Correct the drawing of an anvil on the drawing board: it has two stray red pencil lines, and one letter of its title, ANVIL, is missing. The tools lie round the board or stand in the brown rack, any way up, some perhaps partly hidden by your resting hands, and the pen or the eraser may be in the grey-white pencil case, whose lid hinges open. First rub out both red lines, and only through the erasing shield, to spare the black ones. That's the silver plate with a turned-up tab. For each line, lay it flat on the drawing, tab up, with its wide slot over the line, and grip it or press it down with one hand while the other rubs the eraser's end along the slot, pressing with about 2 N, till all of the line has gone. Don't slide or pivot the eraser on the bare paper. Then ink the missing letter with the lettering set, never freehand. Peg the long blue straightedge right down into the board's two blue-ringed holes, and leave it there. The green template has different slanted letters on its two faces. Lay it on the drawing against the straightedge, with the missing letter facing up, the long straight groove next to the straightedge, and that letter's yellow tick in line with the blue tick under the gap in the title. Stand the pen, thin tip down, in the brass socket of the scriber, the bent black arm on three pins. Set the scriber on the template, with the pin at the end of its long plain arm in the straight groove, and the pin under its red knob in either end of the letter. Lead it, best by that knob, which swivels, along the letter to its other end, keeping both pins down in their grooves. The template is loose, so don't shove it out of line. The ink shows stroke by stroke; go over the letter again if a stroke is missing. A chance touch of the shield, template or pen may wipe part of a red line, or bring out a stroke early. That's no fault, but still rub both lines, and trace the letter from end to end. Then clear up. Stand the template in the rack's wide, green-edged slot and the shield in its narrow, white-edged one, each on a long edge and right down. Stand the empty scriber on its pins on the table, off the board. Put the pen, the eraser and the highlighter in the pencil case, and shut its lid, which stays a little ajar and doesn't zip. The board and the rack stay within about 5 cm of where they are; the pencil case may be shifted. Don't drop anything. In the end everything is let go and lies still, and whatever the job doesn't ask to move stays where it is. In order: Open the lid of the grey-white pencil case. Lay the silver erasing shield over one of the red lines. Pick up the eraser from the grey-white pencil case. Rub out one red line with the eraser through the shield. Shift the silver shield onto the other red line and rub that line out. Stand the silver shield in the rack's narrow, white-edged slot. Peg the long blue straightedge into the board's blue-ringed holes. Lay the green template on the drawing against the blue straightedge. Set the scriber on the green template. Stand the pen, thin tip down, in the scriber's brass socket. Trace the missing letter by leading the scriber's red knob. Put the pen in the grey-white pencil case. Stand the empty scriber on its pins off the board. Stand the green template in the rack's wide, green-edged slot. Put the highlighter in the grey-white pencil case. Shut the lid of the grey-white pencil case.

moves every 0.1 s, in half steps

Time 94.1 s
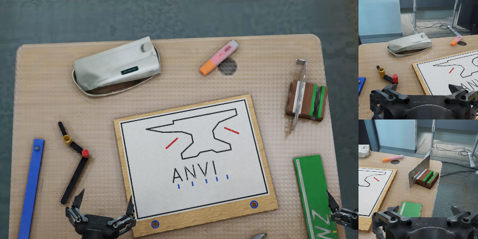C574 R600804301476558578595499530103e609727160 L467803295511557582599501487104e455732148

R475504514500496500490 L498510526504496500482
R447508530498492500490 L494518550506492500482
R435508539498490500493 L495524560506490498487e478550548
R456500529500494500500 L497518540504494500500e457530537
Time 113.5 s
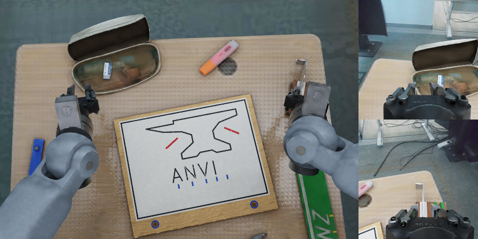C574 R580805356516576563598496479026e638723258 L446809359489567574599500514030e411744225

R494496502
R496498502
hold
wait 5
R505518508
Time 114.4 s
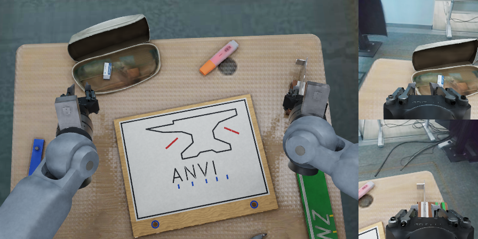C574 R579804356516576563598497479026e637723258 L446809359489567574599500514030e411744225

R509534513
R513536511500500500500
R509534507
R507528509
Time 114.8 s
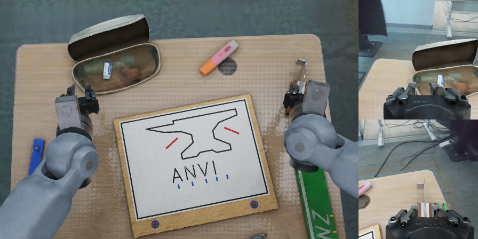C574 R580810359515576563598498480026e636725259 L446809359489567574599500514030e411744225

R508524507
R508520505
R506514502500498500500
R502514502
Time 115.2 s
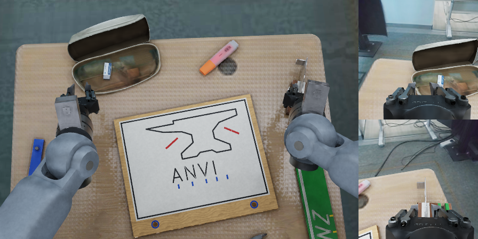C574 R580813360514576563598498480026e635726259 L446809359489567574599500514030e411744225

R506514502
R506516504
R504514502
R502510500498500498474
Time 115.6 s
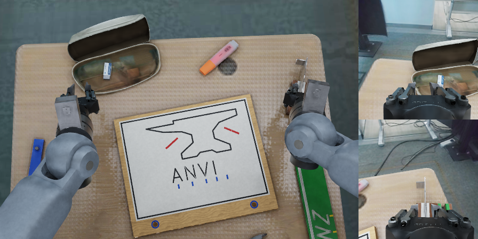C574 R581815361514576563598498480021e634726260 L446809359489567574599500514030e411744225

R502506498498500498474
R500502498500500500484
hold
hold
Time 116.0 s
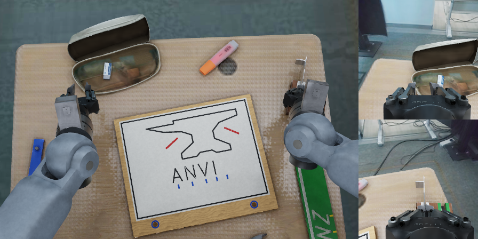C574 R581816361515576563598498480002e634727260 L446809359489567574599500514030e411744225

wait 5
R500478500
R498454500
R498438506
R495434510
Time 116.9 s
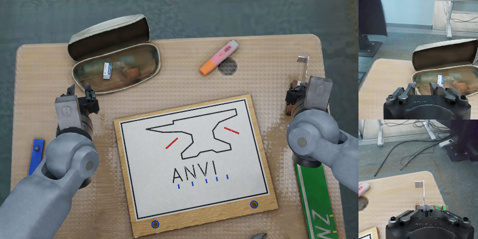C574 R581808360515577563598497480002e636724259 L446809359489567574599500514030e411744225

R496458506
R496482506
R500496502
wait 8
R478494498498490506498 L527484492502512500500
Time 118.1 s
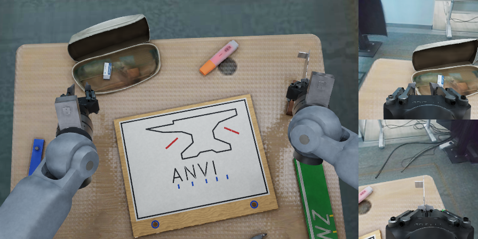C574 R580804361513577563598498482002e637722260 L447808359490567574599500512030e410743225

R456490495495480510498 L551470484504526498500
R458486495497480510498 L553468484504526498500
R456488493495480512498 L551466484506526500500
R452490492495478512498 L562464481506530498500e464464499
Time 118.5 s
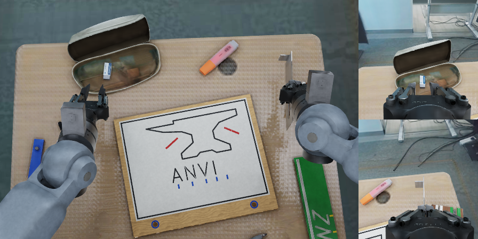C574 R571802359497579561600506497002e640719259 L458803355505564576600499493030e405739223

R458486497497480510498 L552468482504526498500e468464503
R458488493495480510498 L553464484506526498495
R454488492495478512498 L560460483506528498495
R458490495495480510498 L551466484504524498500
